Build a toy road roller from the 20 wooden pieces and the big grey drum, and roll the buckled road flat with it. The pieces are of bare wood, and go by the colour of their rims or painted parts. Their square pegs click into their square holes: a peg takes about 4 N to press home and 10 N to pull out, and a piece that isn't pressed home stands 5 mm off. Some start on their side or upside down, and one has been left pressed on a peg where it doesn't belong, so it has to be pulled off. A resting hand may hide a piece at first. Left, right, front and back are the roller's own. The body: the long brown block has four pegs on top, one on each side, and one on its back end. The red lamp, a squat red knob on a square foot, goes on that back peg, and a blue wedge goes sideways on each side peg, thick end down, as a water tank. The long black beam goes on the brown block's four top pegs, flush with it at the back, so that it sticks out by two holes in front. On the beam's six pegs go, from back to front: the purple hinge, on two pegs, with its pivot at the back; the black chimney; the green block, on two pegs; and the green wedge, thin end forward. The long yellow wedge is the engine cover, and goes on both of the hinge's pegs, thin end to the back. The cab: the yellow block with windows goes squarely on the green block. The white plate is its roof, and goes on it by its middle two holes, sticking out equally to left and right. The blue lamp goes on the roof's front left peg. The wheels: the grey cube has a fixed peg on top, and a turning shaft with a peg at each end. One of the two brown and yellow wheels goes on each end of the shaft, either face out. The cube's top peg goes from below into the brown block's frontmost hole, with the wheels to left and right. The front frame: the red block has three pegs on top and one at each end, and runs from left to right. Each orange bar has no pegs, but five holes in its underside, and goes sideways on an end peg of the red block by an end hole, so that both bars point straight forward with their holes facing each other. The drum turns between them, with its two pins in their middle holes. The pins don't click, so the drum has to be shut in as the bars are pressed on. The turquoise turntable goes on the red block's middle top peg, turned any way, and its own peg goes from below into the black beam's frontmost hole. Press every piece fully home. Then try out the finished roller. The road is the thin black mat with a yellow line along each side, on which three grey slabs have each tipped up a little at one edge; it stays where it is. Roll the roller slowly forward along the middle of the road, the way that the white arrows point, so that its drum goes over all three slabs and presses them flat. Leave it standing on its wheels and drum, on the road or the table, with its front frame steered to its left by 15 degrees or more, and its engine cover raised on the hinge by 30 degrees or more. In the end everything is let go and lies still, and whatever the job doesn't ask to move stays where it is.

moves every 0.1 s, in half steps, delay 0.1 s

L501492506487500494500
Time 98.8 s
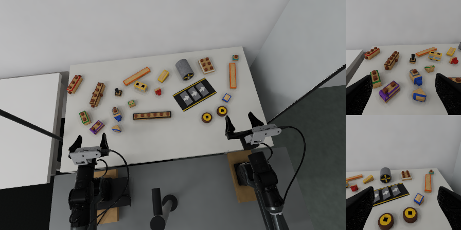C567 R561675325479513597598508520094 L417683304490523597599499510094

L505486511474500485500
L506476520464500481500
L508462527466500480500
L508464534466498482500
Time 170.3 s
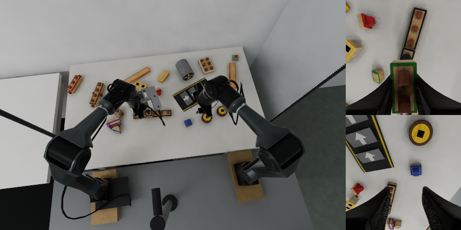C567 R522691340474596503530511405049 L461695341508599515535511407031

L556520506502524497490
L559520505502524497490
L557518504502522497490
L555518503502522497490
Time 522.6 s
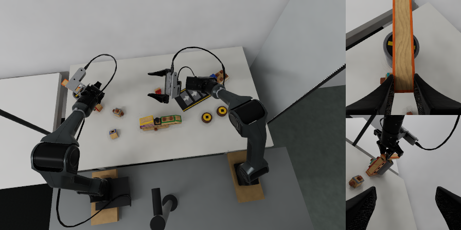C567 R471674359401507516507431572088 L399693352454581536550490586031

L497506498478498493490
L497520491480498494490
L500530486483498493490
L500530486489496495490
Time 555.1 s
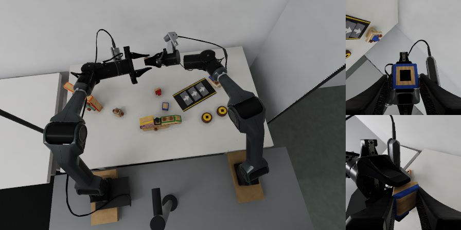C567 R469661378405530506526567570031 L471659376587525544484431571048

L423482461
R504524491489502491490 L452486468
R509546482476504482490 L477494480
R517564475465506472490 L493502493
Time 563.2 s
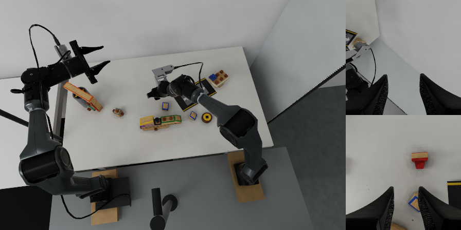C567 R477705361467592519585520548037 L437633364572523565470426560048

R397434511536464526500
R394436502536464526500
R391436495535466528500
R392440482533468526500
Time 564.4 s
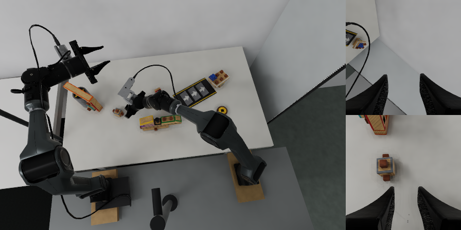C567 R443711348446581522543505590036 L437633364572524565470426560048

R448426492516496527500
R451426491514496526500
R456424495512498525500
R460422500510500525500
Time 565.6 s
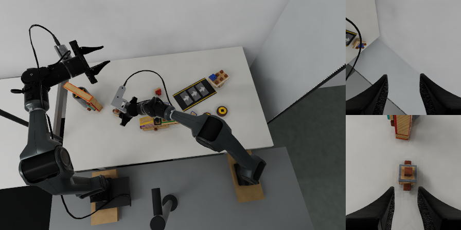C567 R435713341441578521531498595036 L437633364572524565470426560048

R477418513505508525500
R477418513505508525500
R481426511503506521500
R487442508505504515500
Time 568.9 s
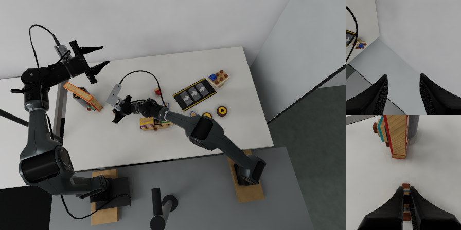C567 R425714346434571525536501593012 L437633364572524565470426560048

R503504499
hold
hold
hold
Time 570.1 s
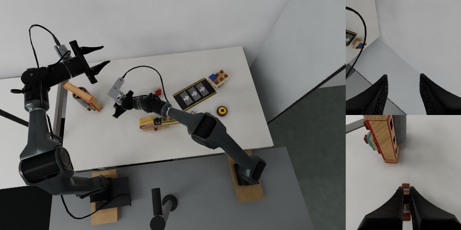C567 R428709352434571526542506590013 L437633364572524565470426560048

R540442574485526516490
R537444568485524516490
R540446567485524516490
R544448567483526518490
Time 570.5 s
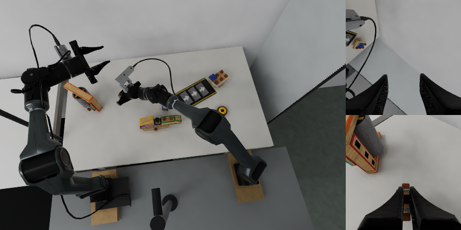C567 R435703365434569531556517581013 L437633364572524565470426560048

R542448564486524517490
R546448564485524519490
R548452565485524519490
R547456562486524517490
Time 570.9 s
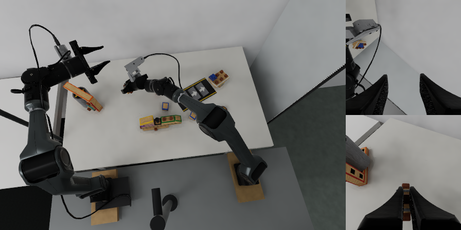C567 R441699374433566534563526573013 L437633364572524565470426560048

R551456565486526517490 L506514509502496511500
R554454564488526518490 L511530517505494522500
R551454560488524518490 L515538522506492528500
R556454561488524521490 L516538520506492530500
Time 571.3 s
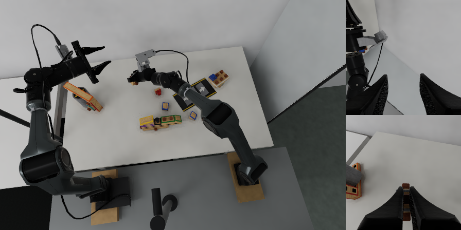C567 R449696384434564538571537560013 L438636366569527567473424559048

R557452562488524521490 L514536519507492533500
R557452559490524519490 L511532517510494533500
R559450560490524519490 L509530515510494535500
R561450560490526522490 L508528517513494538500
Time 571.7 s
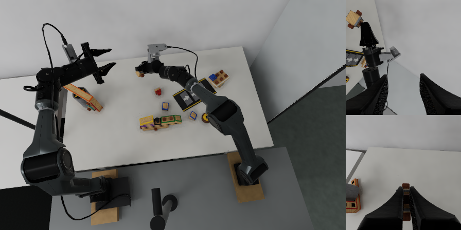C567 R459692395434561543575548546013 L440643370561536570485418555048

R553452550491522521490 L507522514513494535500
R556450549489524524490 L512522525512494532500
R561448550488526526490 L519524537513496530500
R548454539490520522490 L516518534512496525500
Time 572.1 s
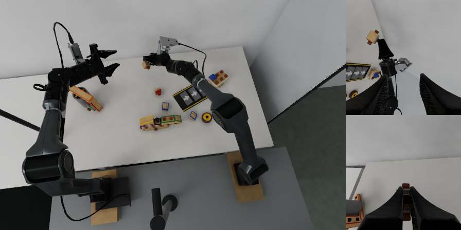C567 R467688403434558548575558533013 L443647372555541573496414551048

R550450537489520524490 L504514527508496517500
R552448537487522527490 L495504516506496513500
R552444534484524532490 L493498510505498511500
R550442530483524537490 L494498508503498509500
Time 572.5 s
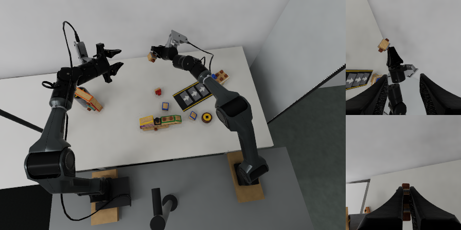C567 R476682410434553553569571516013 L445650375552542574500413549048

R537440520482522538490 L494496508504498508500
R527442510482520538490 L494496508504498508500
R507442497479516539490 L493496507506498506500
R494444487479510539490 L495496504504498505500
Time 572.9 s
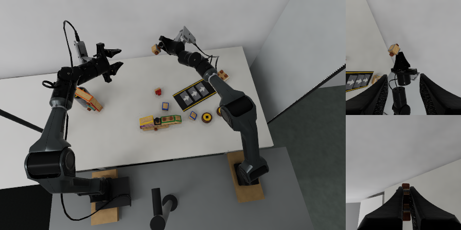C567 R481677413432546557556583500013 L445650375551543575502413549048

R475446472477506538490 L498498503
R458448458477502538490
R441450444476498539490
R431452433475494538490
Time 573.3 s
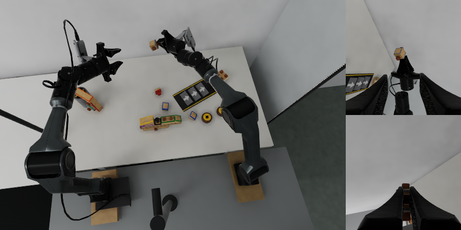C567 R478669411427537557534593482013 L444649376550543575503412548048

R444462446483492525490
R445462442483490525490
R444462439481490528490
R457466450486490522490
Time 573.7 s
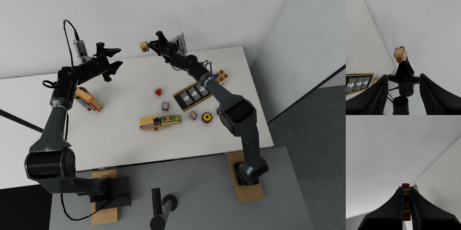C567 R470666404422532554520594473013 L444649376550543576503412547048

R453466445486490522490
R453468445485488519490
R454468443484488521490
R462472453490486515490
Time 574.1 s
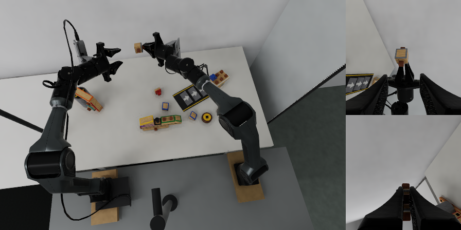C567 R464662398419527552506592461013 L444649376550543576503412547048

R465474455492486512490
R468476457493488510490
R469478456493486510490
R468478457494486508490
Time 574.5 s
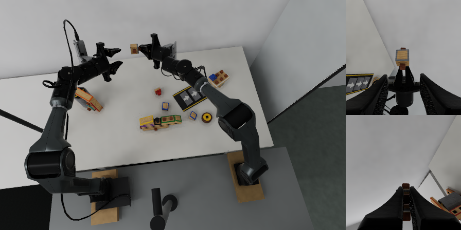C567 R461661395417525551500590457013 L444649376550543576503412547048

R470478459497486508490
R472478460498486506490
R472478460498484506490
R472478460498484506490
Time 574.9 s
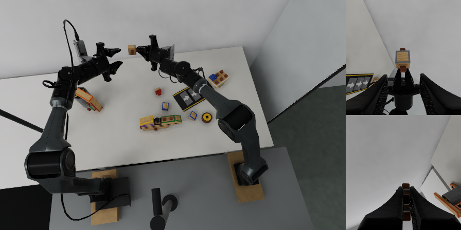C567 R460660393417523550496588453013 L444649376550543576503412547048

R474480464499484504490
R476482467502484501490
R479484470504484501490
R481484471506484499490
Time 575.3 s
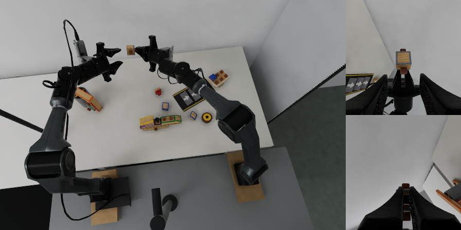C567 R459659392416522550493586450013 L444649376550543576503412547048

R478484471507484497490
R478484471506484499490
R480484472506486499490
R484486477504488501490
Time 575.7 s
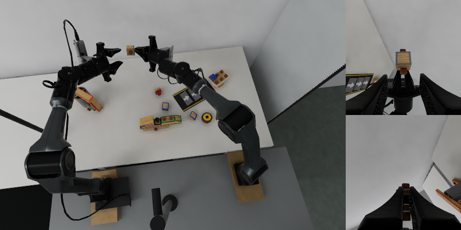C567 R458659390415522548495587450013 L444649376550543576503412547048

R489488483504490501490
R494492491503494499490
R498496499
hold
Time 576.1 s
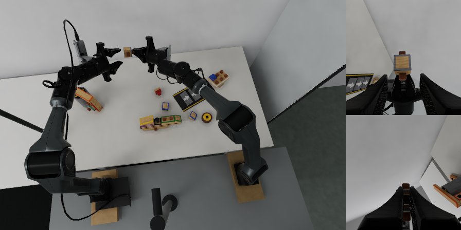C567 R456657388413521544497588453013 L444649376550543576503412547048

R502502504
R502504504
R502504504
R502504504
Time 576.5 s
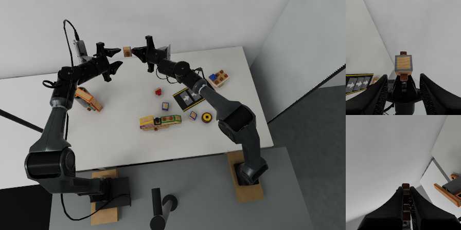C567 R456657388413521544497588452013 L444649376550543576503412547048

R501504503
R502502501
R502502501
R501504503
R501504503
R502502501
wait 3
L507508514
L513514528
L513516530
L513512530
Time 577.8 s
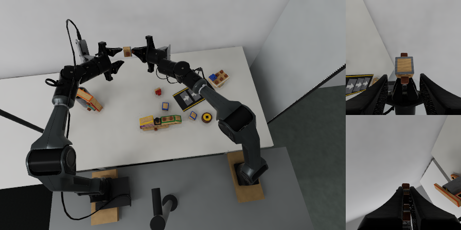C567 R456657388413521544497588452013 L446652379550543575503412548048

L512508525
L513502520
L511500517
L508496513
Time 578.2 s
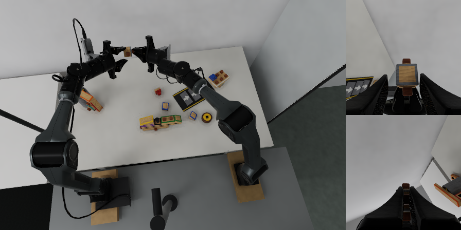C567 R456657388413521544497588452013 L448654382550544575504413548048

L507496512
L508498513
L507498512
L506496509
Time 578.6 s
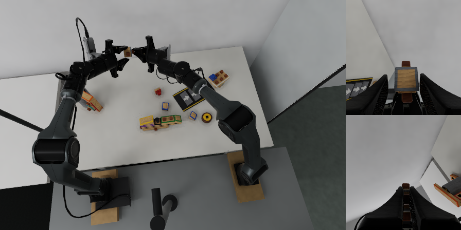C567 R456657388413521544497588452013 L449655384550544575504413548048

L504492505
L503488502
L502488501
L500488500
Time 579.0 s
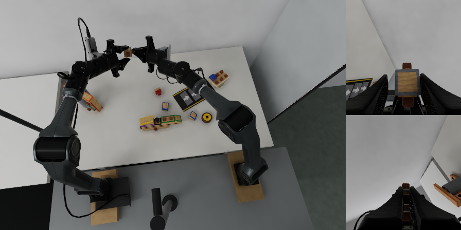C567 R456657388413521544497588452013 L450656385550544575504413549048

L500488500
L500490500501500498460
L500490500501500498460
L500494500501500498467
L501496498501500498470
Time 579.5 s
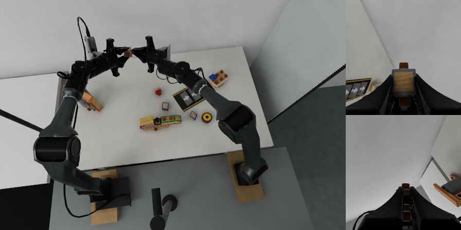C567 R456657388413521544497588452013 L449655385550543575503412548031

L501496498500500500470
L501496498500500500470
L501496498
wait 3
R500500500500500500519
R500500500500500500519
R499500502500500500514
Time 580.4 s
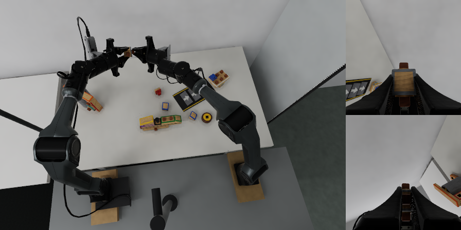C567 R456657388413521544497588452022 L450655385550543575502412548031

hold
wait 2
R526494486
R552490472
R555490471501498498500
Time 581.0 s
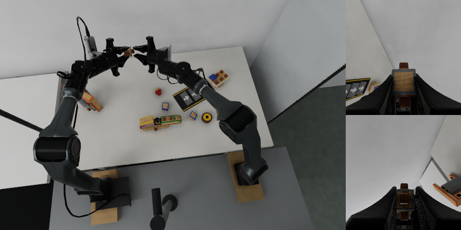C567 R460657386413522545497588452030 L450654385550543575502412548031

R543492468514492490500
R528502461524484482500
R514514457529478474500
R504520457530476472500
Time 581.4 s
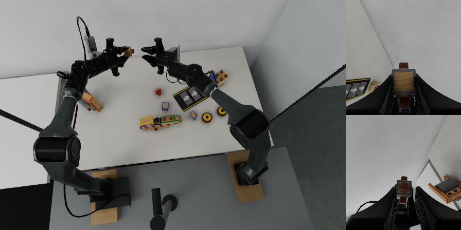C567 R467655382413524543506592462030 L450654385550543575503412548031

R499524458530474472500
R496530459531474470500
R495534461531474470500
R496534462531474470500
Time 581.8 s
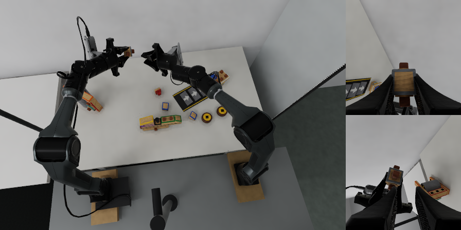C567 R467656377412529538522595478030 L450654385550543575503412548031

R498536463531472470500
R497538465530472472500
R497540465530472472500
R498542463529474474500
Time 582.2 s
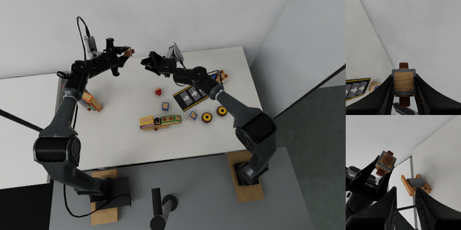C567 R467660372412536531538592501030 L450654385550543575503412548031

R500544464529474474500
R503544463527474474500
R503546463527472474500
R504546464525472476500
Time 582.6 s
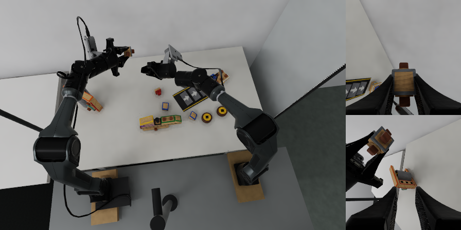C567 R467664366414544525549583525030 L450654385550543575503412548031

R507548464525472476506
R509548465524472475506
R510550463523472477506
R511552464523472477500
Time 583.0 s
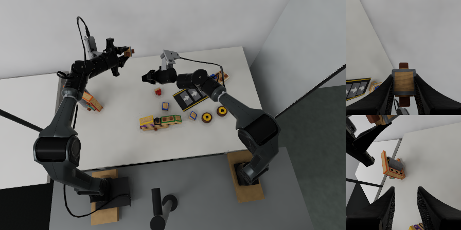C567 R469669361417552519554569548036 L450654385550543575503412548031

R513554463520472477500
R514554464519472479500
R516554465519472479500
R519554464519470479500
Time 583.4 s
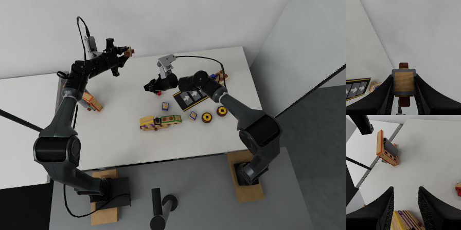C567 R471675354421560513551552568038 L450654385550543575503412548031

R519554464516470479506
R521554464515470481506
R520554466512472482506
R522552467511474483500
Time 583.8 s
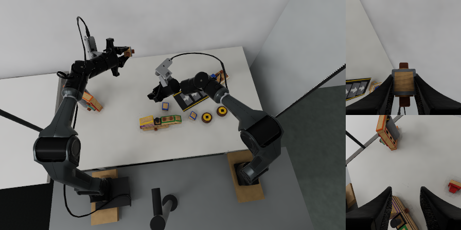C567 R475680349427568508541534585044 L450654385550543575503412548031

R519548472507480486500
R517544475503484488500
R514542478499486490505
R513540477497486491505
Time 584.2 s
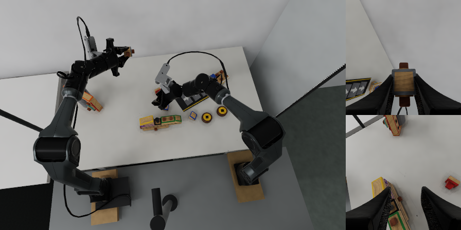C567 R478684345432573505530521593047 L450654385550543575503412548031

R513540477497488491500
R513540477497488491500
R514540478497488491500
R514540476496488492500
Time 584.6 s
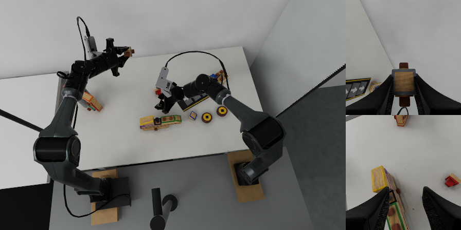C567 R481687342436576503521513597050 L450654385550543575503412548031

R515542477496488492500
R517542475496488492500
R517542475494486491500
R517542475495486489500
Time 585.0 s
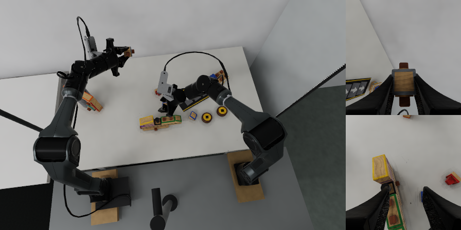C567 R484690340439579502511506599050 L450654385550543575503412548031

R517540475495486489500
R518542473494488491500
R519542472492488490500
R519542472492488490500
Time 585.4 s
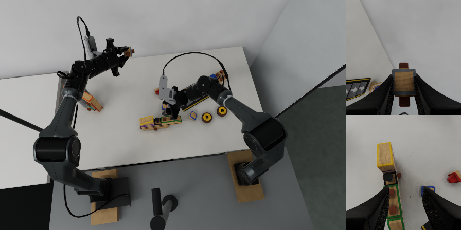C567 R487692337443582500500500600050 L450654385550543575503412548031

R518540473492488490500
R517538475491490492500
R514538476488492492500
R513538477487494494500
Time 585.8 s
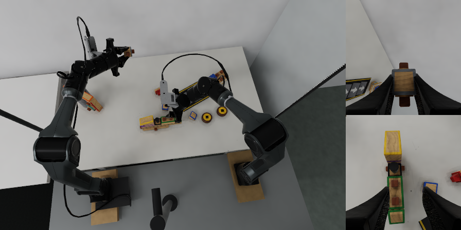C567 R490694335447585499490495599050 L450654385550543575503412548031

R513536477487494494500
R513536477487494494500
R510534478487496494500
R506532480484500495500
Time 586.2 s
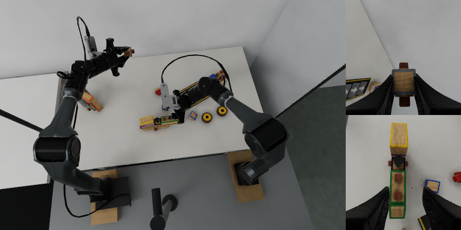C567 R493696334449586498483492598050 L450654385550543575503412548031

R503530481483504496500
R500528481482506498500
R498528482482506498500
R498528484482506498500
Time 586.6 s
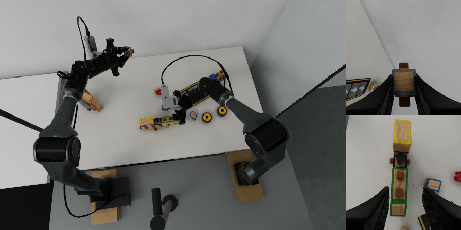C567 R493696334450587497481492598050 L450654385550543575503412548031

R497526483482506498500
R497524486484506499500
R498520489487506498500
R496512492491504499500
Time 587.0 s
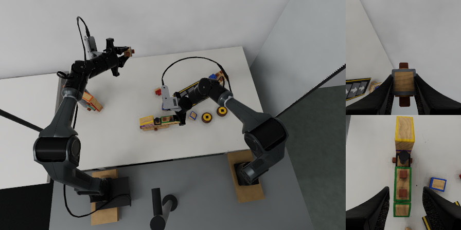C567 R494698332451587495482496598050 L450654385550543575503412548031

R498504496
R497500498
hold
hold
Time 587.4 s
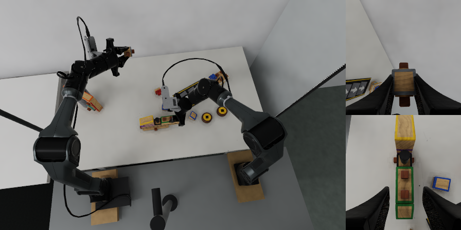C567 R493699332451587493484499599050 L450654385550543575503412548031

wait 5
R491518499
R484536499
R483542501
R486542503
